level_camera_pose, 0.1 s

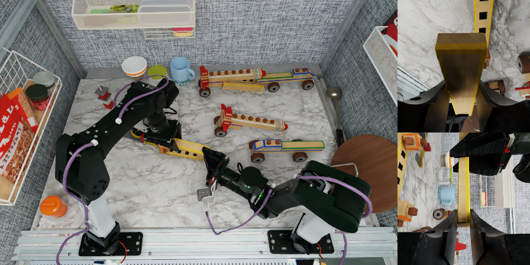R 5 710 369, -85 1 53, 0 -100 0, 16. L -93 718 409, 9 100 -2, 29 -1 96, 32. Camera 859, -2 84 54, 100 2 0
R501677342415501553500400500016 L477680352509600498529499596032

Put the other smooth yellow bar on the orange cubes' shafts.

R501678343416501554499400500033 L477680352508600497530501595000
